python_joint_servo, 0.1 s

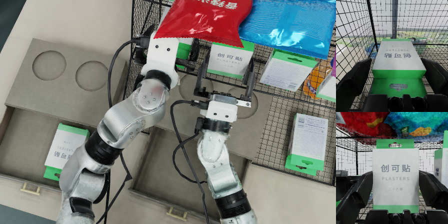R joints -58 2 19 25 5 -8 -31, 445 0 264, 89 4 45, 6 -100 -2, 71. L joints -74 33 -19 13 -59 45 38, 480 111 249, 98 -1 -19, -1 -100 0, 81. Camera 73 16 934, 34 9 -94, 26 -97 0
right.servo_j([-1.005, 0.027, 0.337, 0.437, 0.096, -0.144, -0.544])
right.gripper.move(0.071)
left.servo_j([-1.290, 0.582, -0.337, 0.227, -1.023, 0.778, 0.658])
left.gripper.move(0.081)

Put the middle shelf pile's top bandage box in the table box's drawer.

right.gripper.move(0.066)
left.servo_j([-1.315, 0.575, -0.351, 0.284, -0.998, 0.753, 0.617])
left.gripper.move(0.082)
